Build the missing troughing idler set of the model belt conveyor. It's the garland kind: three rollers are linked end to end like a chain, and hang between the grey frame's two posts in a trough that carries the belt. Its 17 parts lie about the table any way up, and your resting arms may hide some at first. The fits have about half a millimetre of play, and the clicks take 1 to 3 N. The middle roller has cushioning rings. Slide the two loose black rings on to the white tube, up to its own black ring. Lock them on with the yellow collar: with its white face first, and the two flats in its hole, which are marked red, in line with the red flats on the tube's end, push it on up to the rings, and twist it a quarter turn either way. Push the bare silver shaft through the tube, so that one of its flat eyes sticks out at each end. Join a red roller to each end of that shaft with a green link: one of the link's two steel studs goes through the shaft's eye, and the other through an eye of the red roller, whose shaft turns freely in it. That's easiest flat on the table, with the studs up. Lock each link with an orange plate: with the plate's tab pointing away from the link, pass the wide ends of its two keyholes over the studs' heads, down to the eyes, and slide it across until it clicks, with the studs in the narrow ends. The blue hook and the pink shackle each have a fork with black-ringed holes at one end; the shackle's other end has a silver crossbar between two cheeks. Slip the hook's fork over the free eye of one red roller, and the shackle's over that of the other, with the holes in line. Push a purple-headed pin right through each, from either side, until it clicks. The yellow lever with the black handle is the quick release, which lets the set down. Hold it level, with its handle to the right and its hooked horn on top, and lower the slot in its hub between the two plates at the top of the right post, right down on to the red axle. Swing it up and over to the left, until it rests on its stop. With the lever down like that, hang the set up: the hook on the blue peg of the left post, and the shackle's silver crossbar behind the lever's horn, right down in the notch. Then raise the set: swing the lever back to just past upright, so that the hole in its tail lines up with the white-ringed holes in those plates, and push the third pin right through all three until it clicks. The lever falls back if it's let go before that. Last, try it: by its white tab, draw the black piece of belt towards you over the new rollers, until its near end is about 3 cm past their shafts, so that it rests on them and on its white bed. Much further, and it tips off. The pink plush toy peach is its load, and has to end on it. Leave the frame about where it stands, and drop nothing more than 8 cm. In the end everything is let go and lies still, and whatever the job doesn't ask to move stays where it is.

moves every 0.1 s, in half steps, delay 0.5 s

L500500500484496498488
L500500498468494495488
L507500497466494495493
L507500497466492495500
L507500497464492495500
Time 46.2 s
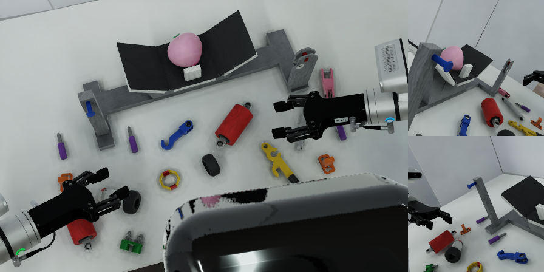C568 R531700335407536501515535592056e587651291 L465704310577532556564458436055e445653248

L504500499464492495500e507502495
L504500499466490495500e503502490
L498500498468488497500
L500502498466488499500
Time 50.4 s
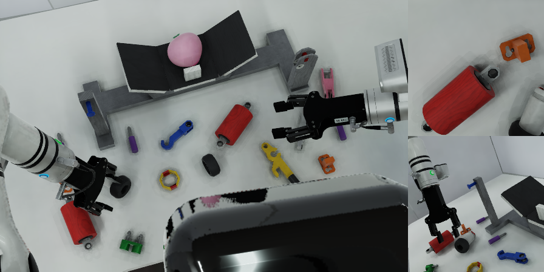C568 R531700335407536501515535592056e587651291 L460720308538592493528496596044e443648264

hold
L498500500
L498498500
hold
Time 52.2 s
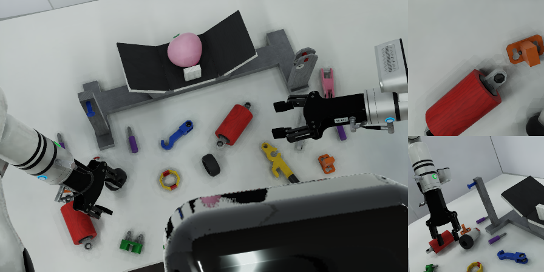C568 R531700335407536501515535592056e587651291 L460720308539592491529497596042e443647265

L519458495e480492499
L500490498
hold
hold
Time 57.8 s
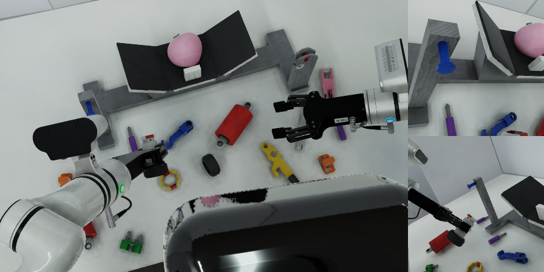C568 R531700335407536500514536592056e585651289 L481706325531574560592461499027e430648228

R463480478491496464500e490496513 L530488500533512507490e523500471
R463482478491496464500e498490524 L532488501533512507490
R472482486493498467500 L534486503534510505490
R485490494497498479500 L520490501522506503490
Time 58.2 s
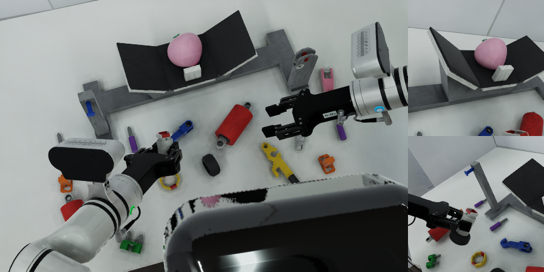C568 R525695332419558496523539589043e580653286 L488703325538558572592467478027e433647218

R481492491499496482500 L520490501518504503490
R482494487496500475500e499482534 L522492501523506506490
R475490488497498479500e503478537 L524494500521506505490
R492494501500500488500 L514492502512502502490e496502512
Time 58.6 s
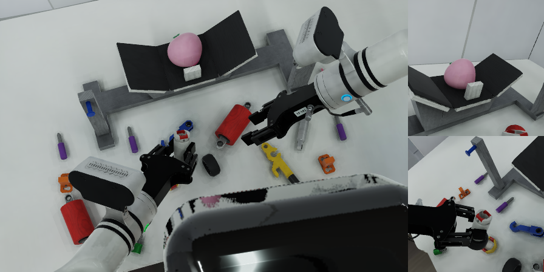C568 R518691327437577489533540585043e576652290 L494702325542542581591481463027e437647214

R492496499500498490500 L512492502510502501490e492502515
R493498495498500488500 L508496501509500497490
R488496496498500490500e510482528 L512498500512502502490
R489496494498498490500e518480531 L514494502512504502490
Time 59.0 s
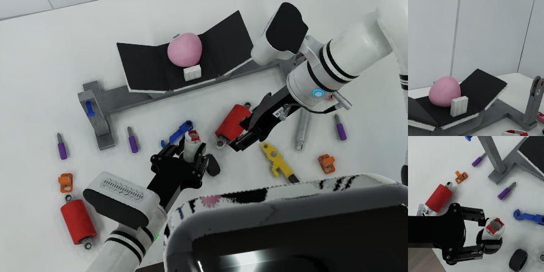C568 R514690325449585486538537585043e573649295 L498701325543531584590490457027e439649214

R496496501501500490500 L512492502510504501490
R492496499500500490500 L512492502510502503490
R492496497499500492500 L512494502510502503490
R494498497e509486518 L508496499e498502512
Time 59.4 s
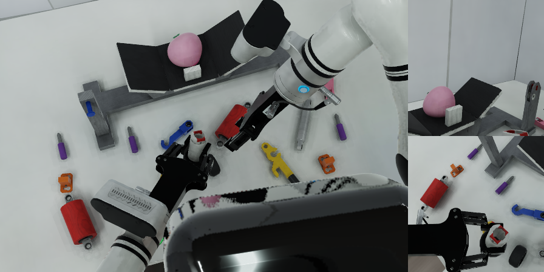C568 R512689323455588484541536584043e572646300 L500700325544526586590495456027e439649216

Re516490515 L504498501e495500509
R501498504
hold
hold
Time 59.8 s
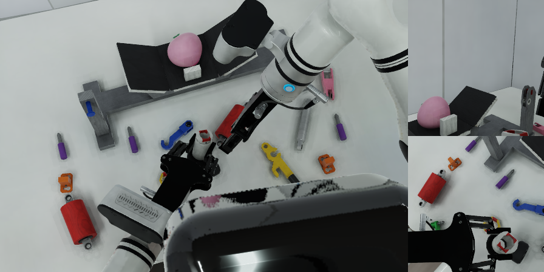C568 R511689323461591484544533584043e572643304 L502699326545521587589500454027e440650218

hold
R481512505
R464524509
R473516506
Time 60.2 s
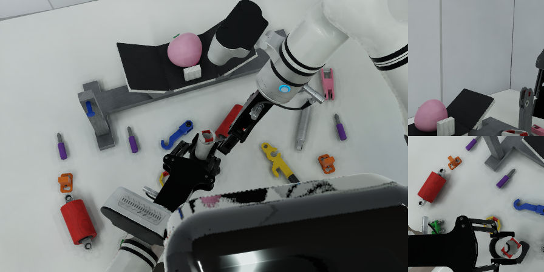C568 R511689323462591484544533584043e573642306 L502699326545520587589500454027e440650219

R479516503e506488515
R479520503e510486516
R483518506
R485514504
R488514500
R492512499e505492509
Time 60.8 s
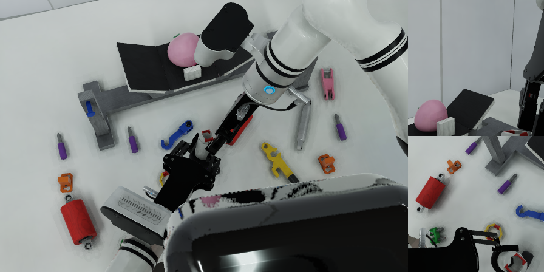C568 R505693324462591484544533584043e571641306 L502699326545520587589500454027e440650219

R494512497e510490512
R498508502
R498508502
R496510499
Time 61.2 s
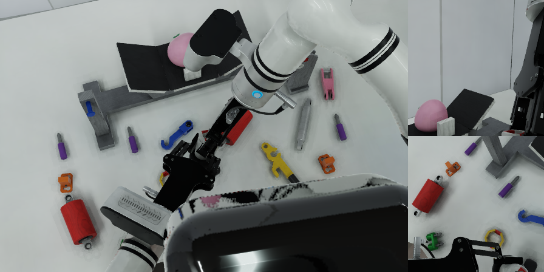C568 R502696324462591484544533583043e572640307 L502699326545520587589500454027e440650219

R496510497
R498506498498500498460e505492509
R500504500498500498460e507490509
R499498504500500500472
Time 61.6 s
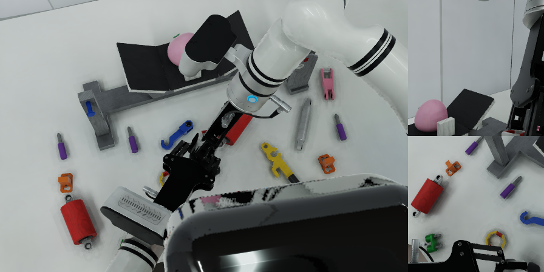C568 R501698324462591484544533584043e573640308 L502699326545520587589500454027e440650219

R500498500500500502474
R500498500500500502474
R498498500500500500474
hold
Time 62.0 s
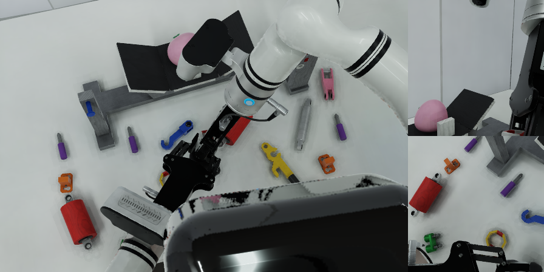C568 R501700324463591484544533583027e573639308 L502699326545520587589500454027e440650219

hold
hold
hold
L500502498500500500514
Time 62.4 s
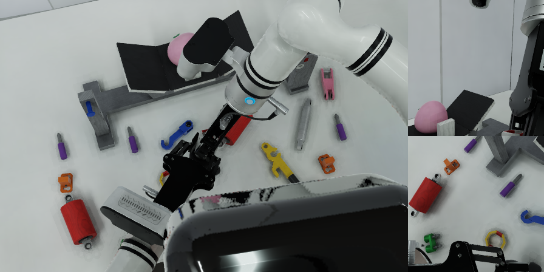C568 R501700324463591484544533583027e574639309 L502699326545520587589500454027e440650219

L500502498500500500511
L500502500500500500508
L502496502
L502496500
L502494500
L496492489
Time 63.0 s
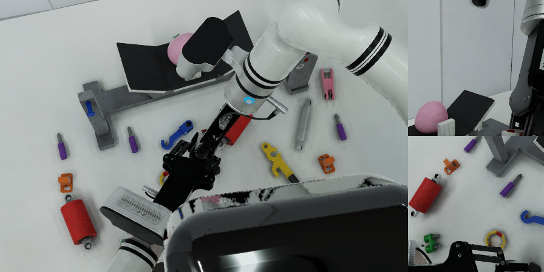C568 R501700324463591484544533583027e573639309 L502699325545520587589500454036e440650219

L489490476
L483490467
L479488465
Re513492508 L479486452
Re513490510 L482484443
R503500505 L463488450
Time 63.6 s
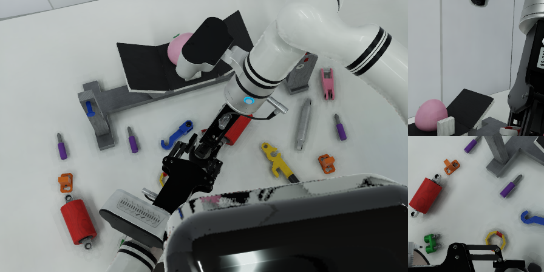C568 R501700324463591484544533583027e574639309 L501699323545520587589500454036e439649217

R504500503 L441490463
L445492474
R483506493506498499490 L444494484
R462510486513494496490 L435496490
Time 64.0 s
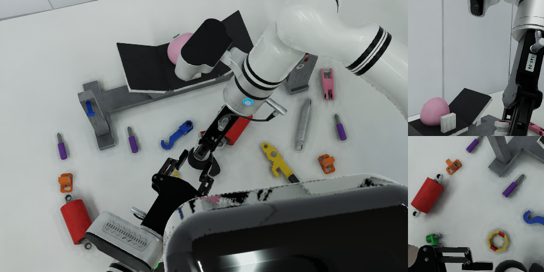C568 R500700323462591483544533583027e574638310 L497696314545520587589500454036e435645211

R454508483513492496490e469488507 L436498494
R448510484515492496490e462484509 L440496497
R442516483517490494490 L436494496e461476520
R438518479517490494490 L434494496e465476521
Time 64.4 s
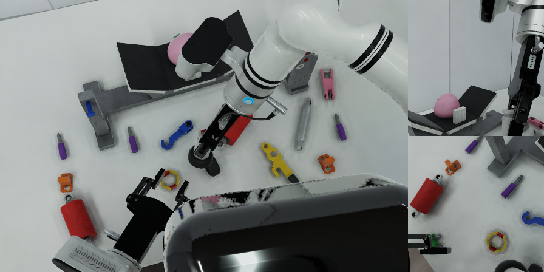C568 R500700323463592485544532584027e573637310 L486695308545520587589499454036e428639208

R439522477515490494490 L437500505
R438530479515490492490e436478496 L439506513
R441530477515490494490e438472497 L443506516
R446524482515490496490 L458514526
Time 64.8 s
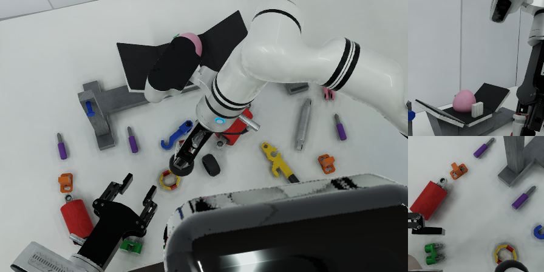C568 R489703320467594493540521589027e565636311 L473696306545520587589500454036e421635210

R458524486511492496490 L471518534
R466522487509494495490 L485514534
R473520490509494497490e464476495 L490510527
R481514493506496499490e475474502 L495506519
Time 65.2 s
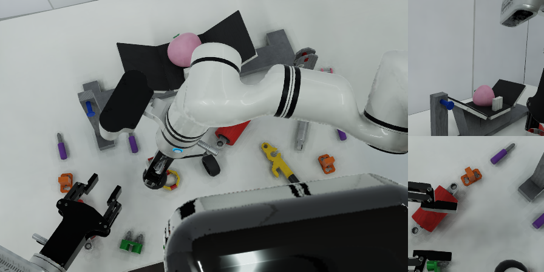C568 R477709315472596501535509593027e553633309 L459698308545521587589500454036e417633216

R490510502 L500500510
R495514503 L505496505
R498516500502498498490 L506494501
R498514500e489484504 L504496501
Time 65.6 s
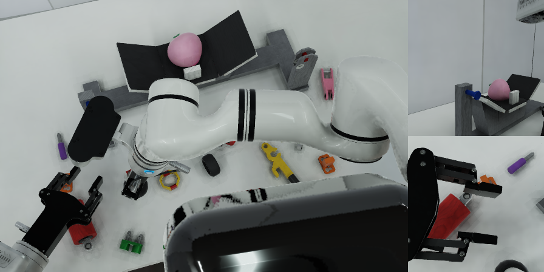C568 R470714312475597506531502595027e544630306 L453702314545521587589500454036e417636222

R498510500e491482505
R497506506 L502496500
R497508504 L504494501
R498512500 L504496501
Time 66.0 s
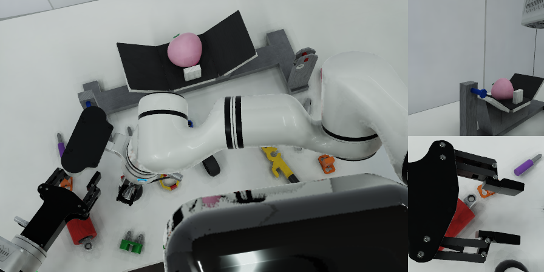C568 R468717312475597508531500595027e541628306 L453703315545520587589500454036e417637224

R500508500e491486503 L502496500
Re493484505 L502496500
R499496506 L504496501
R499498504 L502496500
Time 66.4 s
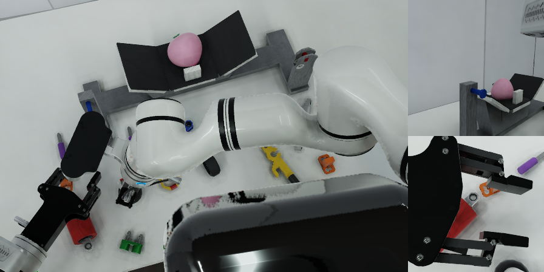C568 R468719312475597508531500595027e539626306 L453703315545520587589500454036e417637224

L502496500
L502496500
L502496500
L502496500
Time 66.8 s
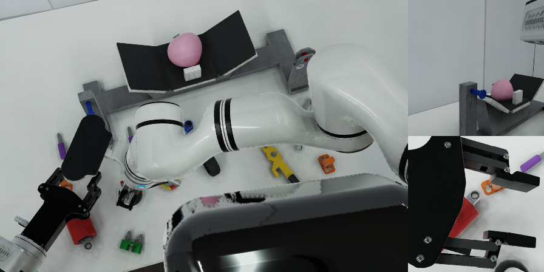C568 R467720311475597508530500595027e538624306 L453703315545520587589500454036e417637224

L502498500
hold
hold
hold
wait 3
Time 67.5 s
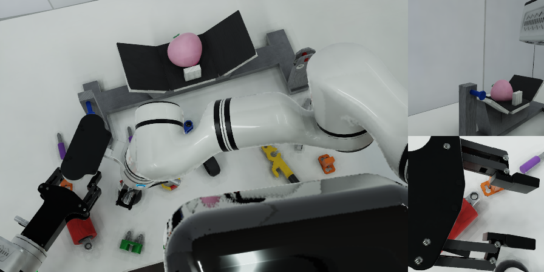C568 R467720312475597508530500595027e538624306 L453702315545520587589500454036e417637224

R500504500
R502510502
R500508498
R501506496e492488501
R499508496e490486500
R496504501
R498504500
R498504498
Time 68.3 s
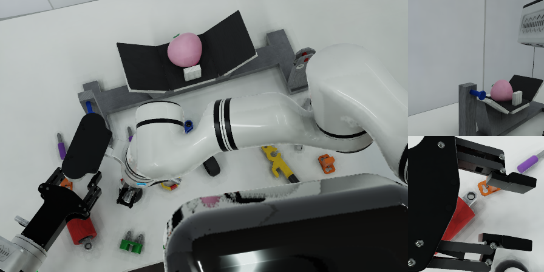C568 R468721312475597508530500595027e538624306 L453702315545520587589500454036e417637224

R499502496
R499500496
R499500496
R499500496
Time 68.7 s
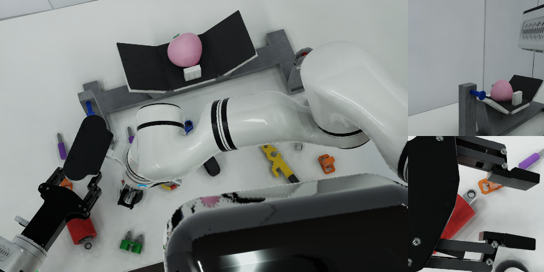C568 R468722313475597508531500595027e537623307 L453702315545520587589500454036e417637224

R499500496
R499500496
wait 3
R500500500500500498514
R500500500500500498511
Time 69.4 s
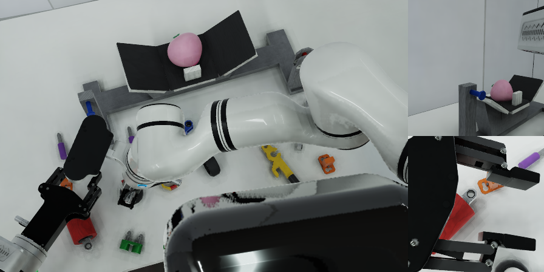C568 R468723312475597508530500595027e537623306 L453702315545520587589500454036e417637224

R502500500500500500508
hold
R503502505
R503502507
R516472502
R530444500
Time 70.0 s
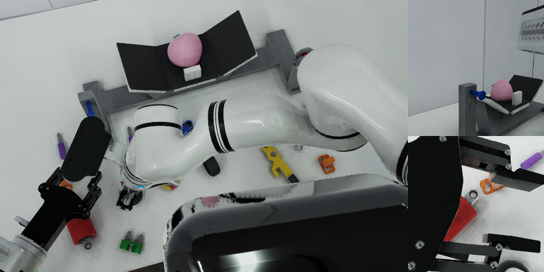C568 R467722311476597508530500595036e537623306 L453702315545520587589500454036e417637224

R554458514504502499519
R572482519504504499519
R577490514502504498511
R548494515
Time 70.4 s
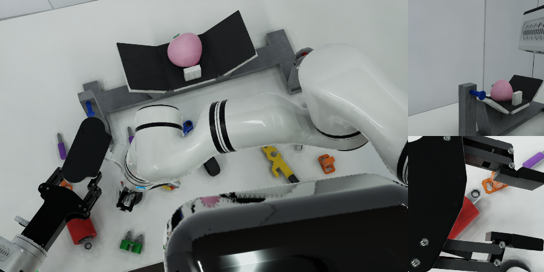C568 R468720310475597507530501595036e539622308 L453702315545520587589500454036e417637224

R548498515
R564496507500504500500
R577498512500506500500
R553500514
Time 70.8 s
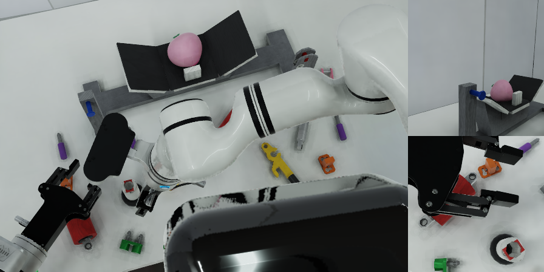C568 R480714309475597508531500595054e548619316 L453702315545520587589500454036e417637224

R553500512502504498500
R564500506502504500500
R577502510500506498500
R551502512
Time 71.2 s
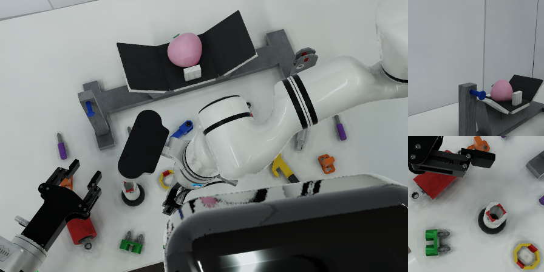C568 R491713310475597508532500595054e559618320 L453702315545520587589500454036e417637224

R551502510e553512496
R564502504502504500500e572518491
R580508508500506498500
R553506508
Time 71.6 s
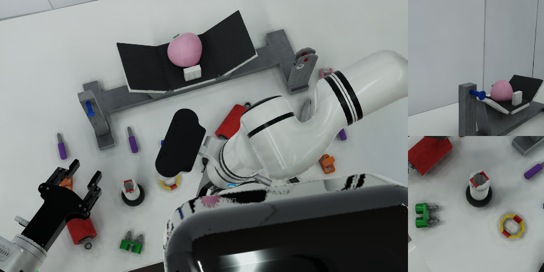C568 R503712310476597508534500594054e570618322 L453702315545520587589500454036e417637224

R551506508
R562506503502504500500e572510476
R580510506502506498500e586512466
R554508504
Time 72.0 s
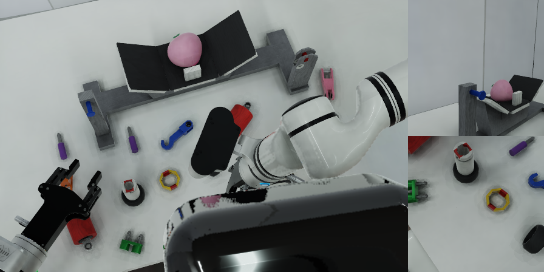C568 R515713310476597509536500593054e582620321 L453702315545520587589500454036e417637224

R554508504
R562508503500502502500
R580514504500506498500e582496454
R554510504e554506462
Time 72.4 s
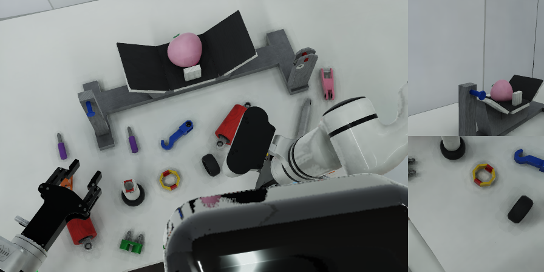C568 R527714311476597510537500593054e594620318 L453702315545520587589500454036e417637224

R555512500
R564512504500504500500
R576516503500506498500
R553510500e545492458
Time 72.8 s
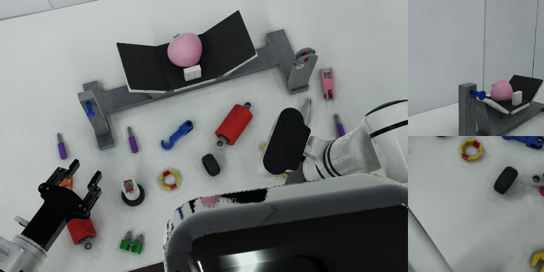C568 R538715311476596511538499592054e606618313 L453702315545520587589500454036e417637224

R544508501e536496461
R543510496
R542510500498504498500
R534508501
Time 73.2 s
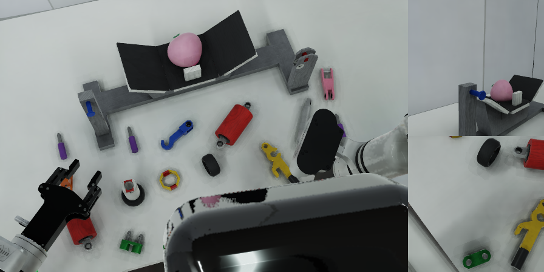C568 R549718311476596511541500591054e617617306 L453702315545520587589500454036e417637224

R528508500
R525506498e515498478
R520504499e513500478
R519506497
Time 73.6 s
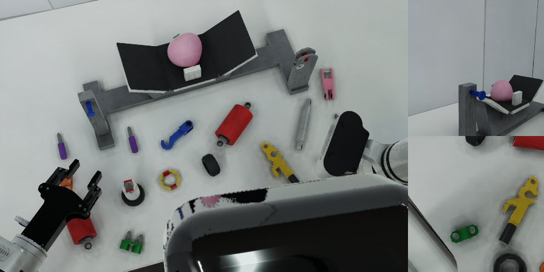C568 R557719311476596511542500591054e623615300 L453702315545520587589500454036e417637224

R516506498500504500500
R516504500
R518504501
R514502500
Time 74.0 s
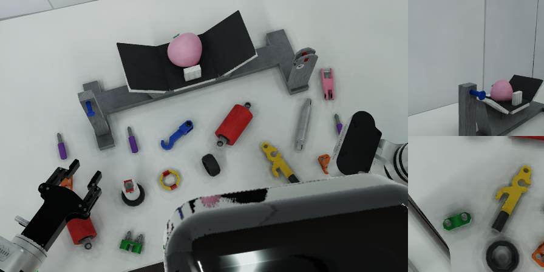C568 R561720311476597511542500591054e626613297 L453702315545520587589500454036e417637224

R510502500
R506502499
R504502499
R504502499
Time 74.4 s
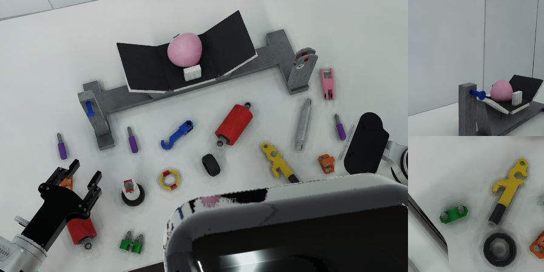C568 R563720311476596512543500590054e627613295 L453702315545520587589500454036e417637224

R504502499
R504502499
R504502499
R504502499
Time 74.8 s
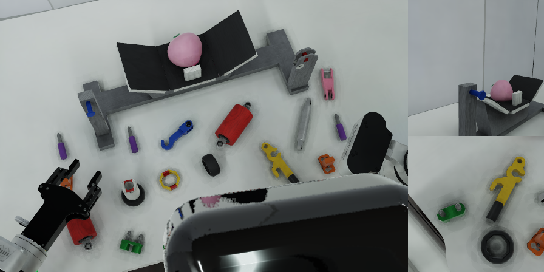C568 R564720311476596511543500590054e628612295 L453702315545520587589500454036e417637224

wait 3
R478508501500494500500
R459514502500488500500
R449512504500488500500
R465508503500492500500
R478512501e488524500
R488518500e491526493
R488518498
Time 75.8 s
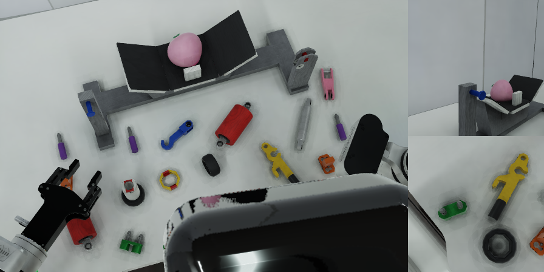C568 R561722311476597510540500592054e626614296 L453702315545520587589500454036e417637224

R488514500
R490510500
R492508501500498500500
R494508501
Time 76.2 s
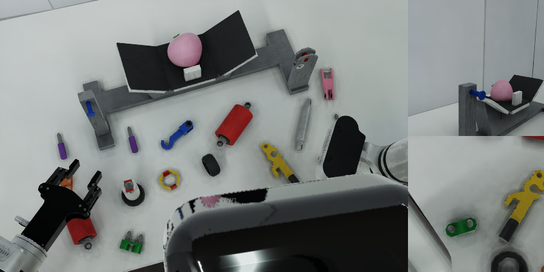C568 R556725312476597510537500593054e622619298 L453702315545520587589500454036e417637224

R491510503
R491510503
R494506501
R496500501502498502460e501506492
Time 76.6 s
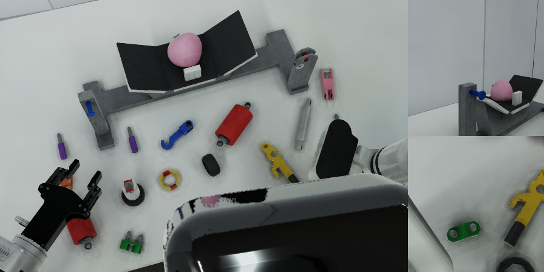C568 R555728312476597509536500593054e620622298 L453702315545520587589500454036e417637224

R498498502500498502460
R498500500500500500460
R500500502500500500460
R498500502500500500460
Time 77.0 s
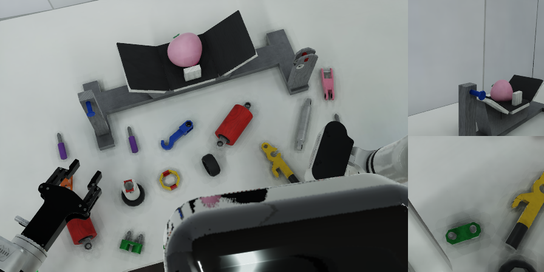C568 R554730312477597509536500593054e619624298 L453702315545520587589500454036e417637224

hold
hold
hold
hold
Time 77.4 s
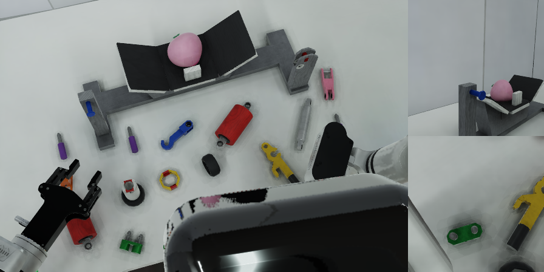C568 R554730312476597509535500594042e620624298 L453702315545520587589500454036e417636224

R488472500 L475490494
R476444500 L449482488
R481458505 L459488492
R471478504 L461494492
R447478500 L445496488
R421470498 L433498486
R452482499e468524513 L467496493
R452484499500496502490e466524511 L498496500
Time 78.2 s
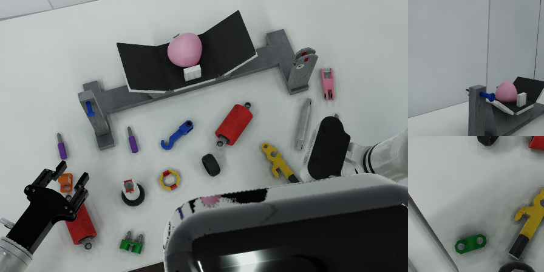C568 R550723312476597509535500594042e618623301 L447700314545520587589500454036e415635225

R444484494 L504498501
R424476497
R454484497
R452486497500496500490
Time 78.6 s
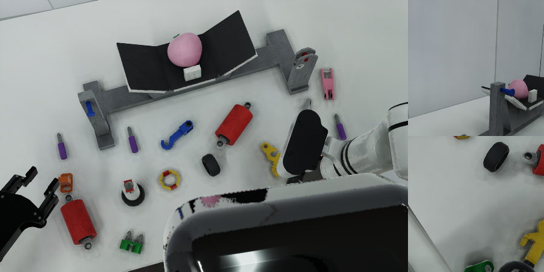C568 R540718313476596510535499594042e610626305 L436700311545520587589500454036e415635227

R442486497
R420478496e427520515
R452486495e457514504
R453490493500496502490
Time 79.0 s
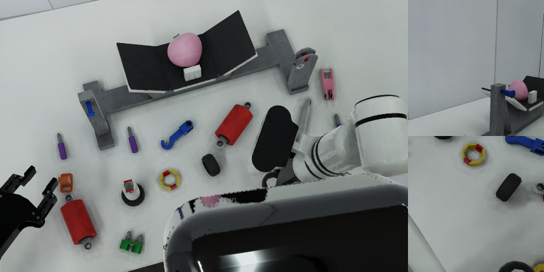C568 R529715312475596509535500594042e600630309 L436700311545520587589500454036e415635227

R441488499
R424482497
R453490493
R453492493
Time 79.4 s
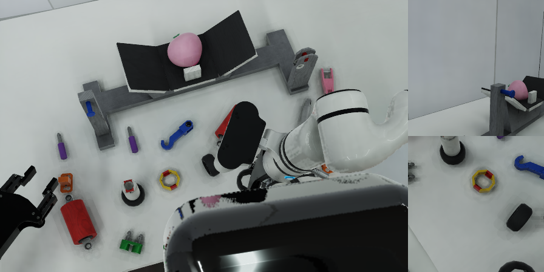C568 R518712312476597509534500594042e589632312 L436700311545520587589500454036e415635227

R440492497500498498490
R422486494
R453490493
R453492493
